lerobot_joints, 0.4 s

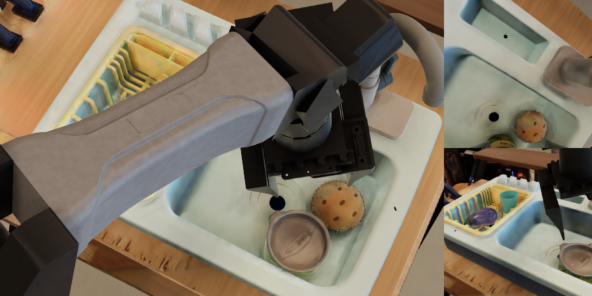R joints -22 103 84 -57 -2 -56, 324 -167 94, 23 -6 -97, 53 -83 18, 71. Camera 55 -202 791, 35 18 -92, 46 -89 0
{"j1.pos": -22.4, "j2.pos": 102.7, "j3.pos": 83.8, "j4.pos": -57.4, "j5.pos": -1.9, "j6.pos": -55.8, "grip.pos": 97}

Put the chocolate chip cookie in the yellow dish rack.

{"j1.pos": -22.6, "j2.pos": 102.9, "j3.pos": 83.9, "j4.pos": -57.3, "j5.pos": -1.7, "j6.pos": -56.9, "grip.pos": 98}
